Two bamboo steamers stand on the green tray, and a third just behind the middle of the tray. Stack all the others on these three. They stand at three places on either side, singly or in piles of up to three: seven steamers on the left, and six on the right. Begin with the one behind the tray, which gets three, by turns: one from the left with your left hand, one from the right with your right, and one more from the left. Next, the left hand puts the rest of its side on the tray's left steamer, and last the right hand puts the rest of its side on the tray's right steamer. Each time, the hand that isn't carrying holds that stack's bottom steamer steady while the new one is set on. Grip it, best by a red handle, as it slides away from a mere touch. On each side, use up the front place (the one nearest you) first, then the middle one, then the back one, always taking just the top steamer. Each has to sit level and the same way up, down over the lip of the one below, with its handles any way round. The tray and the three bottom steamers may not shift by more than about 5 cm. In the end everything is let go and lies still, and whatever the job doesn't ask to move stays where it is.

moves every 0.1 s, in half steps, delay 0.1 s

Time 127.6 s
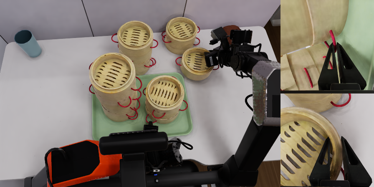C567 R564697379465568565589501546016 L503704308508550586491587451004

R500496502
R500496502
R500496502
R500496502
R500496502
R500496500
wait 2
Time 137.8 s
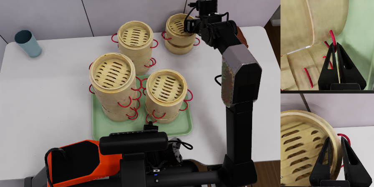C567 R553685408500564577600499500016 L503704308508550586491587451004

hold
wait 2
R500476480502494500490
R499454462502490500490
R497418438506484502490
R496392427510480503490
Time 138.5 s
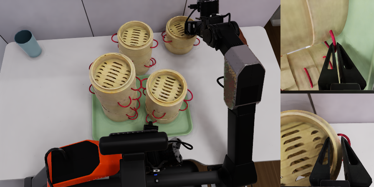C567 R552682402495565576600499507016 L503704308508550586491587451004

R493382417510478503490
R489382413510480503490
R483392410510480503490
R477400408510478503490
R470408403508476503490
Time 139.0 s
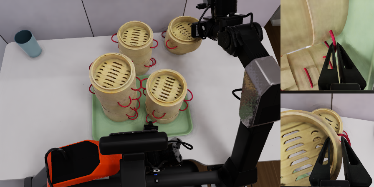C567 R549662385482562576597500523016 L503704308508550586491587451004

R468414399508476505490
R460424397508476505490
R460432395508476503490
R453446390508474503490
R453460390508474503490
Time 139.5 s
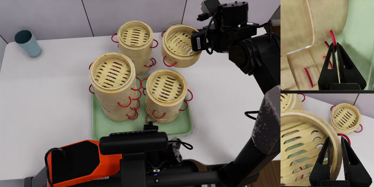C567 R538646360464559572590501544016 L503704308508550586491587451004

R451480388508474503490
R451490390508474505490
R459502406508478505490
R472506426506484502490
R487516459504492502490
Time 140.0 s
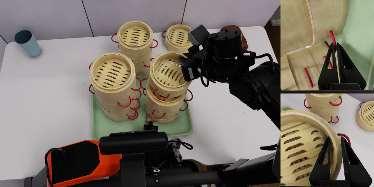C567 R526647337449556565579500561016 L503704308508550586491587451004

R495524484
R500526500
R500524502
R496516506498500498490
R493508509496500496490
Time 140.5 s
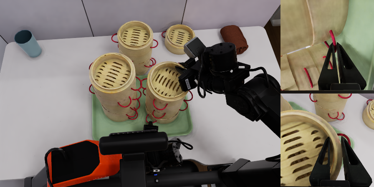C567 R525652336448555565578500562016 L503704308508550586491587451004

R491510511492500493490
R491514513491500491490
R493518508489500491490
R498516502491500493490
R498512500494500496490
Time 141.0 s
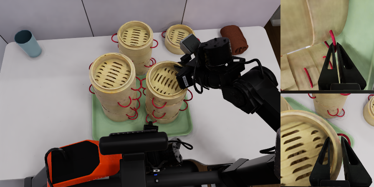C567 R525653337451561562578500562016 L503704308508550586491587451004

R498508500
R500506500
R500506500
R500506500
R500506500
R500506500
R500504500
hold
R500500500500500500521
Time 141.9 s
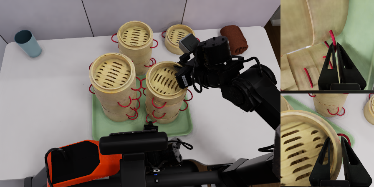C567 R525653337452563561578500562016 L503704308508550586491587451004

R500496500500500500521
R504472494500500500517
R509450489
R512434495
R514434501
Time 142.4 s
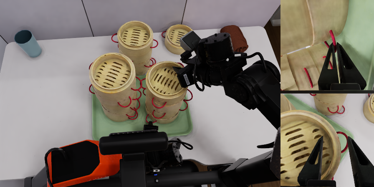C567 R526647336452564560578500562035 L503704308508550586491587451004

R523464544504508502500
R529498585502512502500
R535538609498516500500
R535560615496516498500
R533574611496514498500
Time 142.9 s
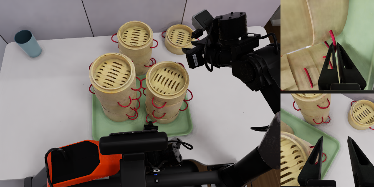C567 R534645353458562567584499554035 L503704308508550586491587451004

R532584607496512500500
R530592601496512500500
R530596599496512500500
R530596597496510500500
R530598597496510500500
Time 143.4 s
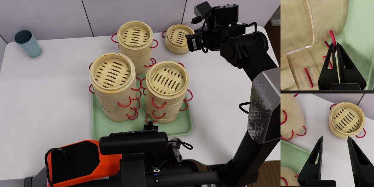C567 R541664377465561571589499545035 L503704308508550586491587451004

R530600597496512500500
R530602597496510500500
R530600597496510500500
R532596599496510500500
R526580582496508500500
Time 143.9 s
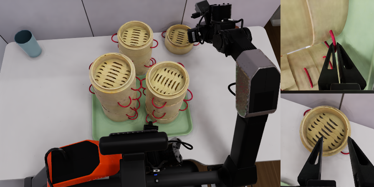C567 R549683400471562573593499537035 L503704308508550586491587451004

R521568564496506500500
R509544535
R505520514
hold
R502492500
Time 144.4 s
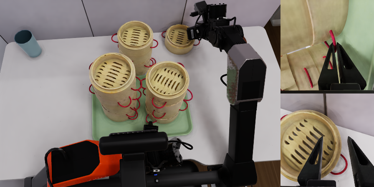C567 R551693408473564572594499535035 L503704308508550586491587451004

R502492500
R502492500
R502492500
R502494500
hold
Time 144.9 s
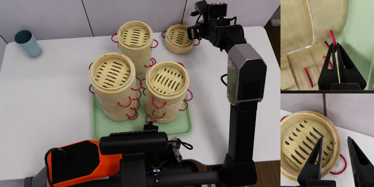C567 R552692408474564572594499535035 L503704308508550586491587451004

hold
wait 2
R497524510
R494550520
R494568524
R494582522
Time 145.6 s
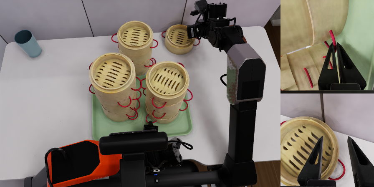C567 R551695411473561575594499535035 L503704308508550586491587451004

R495560512494500502465
R498534504496500502465
R498514500498500500478
R500506498498500498485
R500490498498500498485
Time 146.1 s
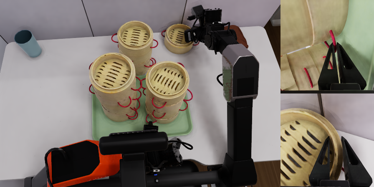C567 R550703413473562573594500535017 L503704308508550586491587451004

R500472500500500500485
R500462500
R498458502
R498468504
R498480504
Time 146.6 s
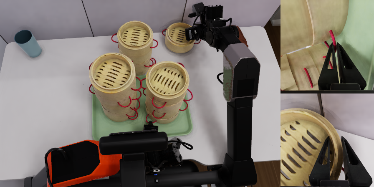C567 R551698412473564572594500535017 L503704308508550586491587451004

R500492502
R498496500
R498496500
R498496500
R500496500
R500494502
R500494502
hold
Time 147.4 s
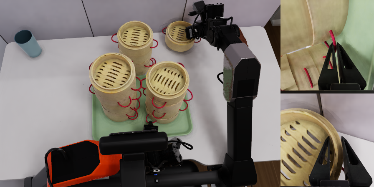C567 R551697413473563573594500535017 L503704308508550586491587451004

hold
hold
R501476484
R502450470
R504410454
R504382446508502501490
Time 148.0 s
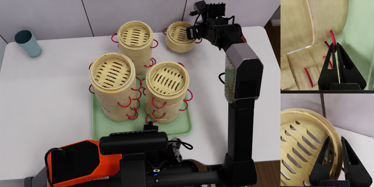C567 R552692408473565571594501535017 L503704308508550586491587451004

R501372438510502503490
R497370434508500503490
R496374429508500501490
R495378431508502501490
R492384425508500503490
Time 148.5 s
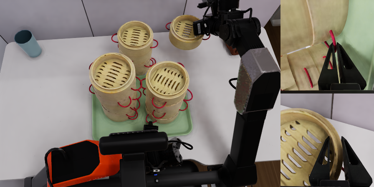C567 R551669394474563573594500534017 L503704308508550586491587451004

R490386425508500503490
R486392421508500503490
R482394418508500503490
R479404412508500503490
R475410408508500503490
